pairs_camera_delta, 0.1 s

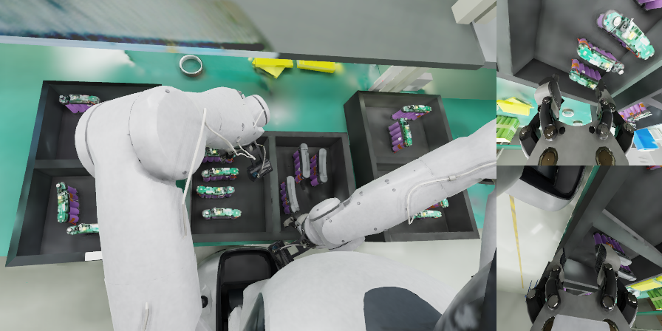R 145 191 781, -15 28 95, -53 -83 16, 58. L -49 -36 818, -15 28 95, -82 49 -28, 64. Camera 927, 15 -28 -95

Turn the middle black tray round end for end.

R: position x=-35 y=+11 z=-8 rotation rx=-0.9 ry=+1.9 rz=+6.1 grip=-1 | L: position x=+32 y=-10 z=+8 rotation rx=-1.0 ry=+1.8 rz=+6.6 grip=+1
